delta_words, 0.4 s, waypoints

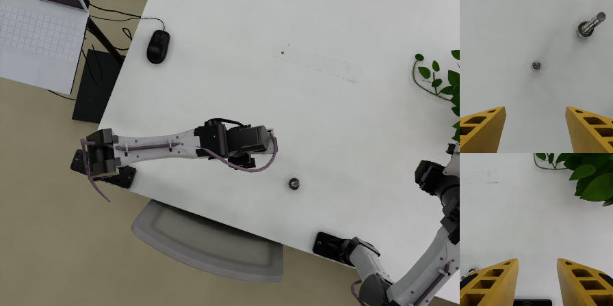R 492 933 43, 16 87 46, 95 -1 -32, 37. L 56 1092 110, 37 93 3, 11 -2 -99, 60. Camera 1246, 0 100 9, 100 0 0

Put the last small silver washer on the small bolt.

done
